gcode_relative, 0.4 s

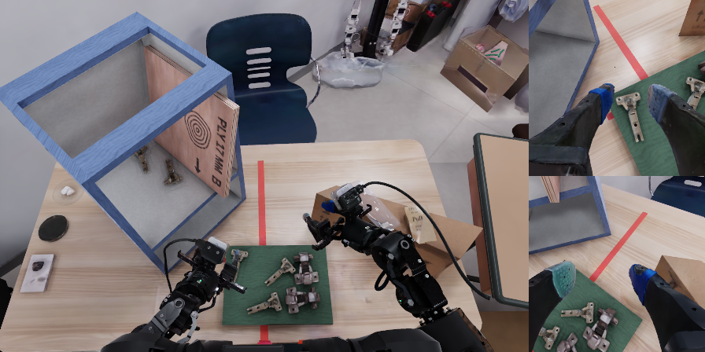R 326 -113 237, 65 59 -47, 59 -79 -16, 50. L 272 83 156, 77 -39 -50, -48 -87 -6, 32. Camera -2 1 925, 52 0 -85, -2 -100 -1

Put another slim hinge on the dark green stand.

T1 G91 G1 X0.0 Y0.0 Z0.0 A0.0 B0.0 C0.0 S50.4
T2 G91 G1 X42.3 Y26.3 Z21.1 A-0.7 B0.1 C10.2 S32.1
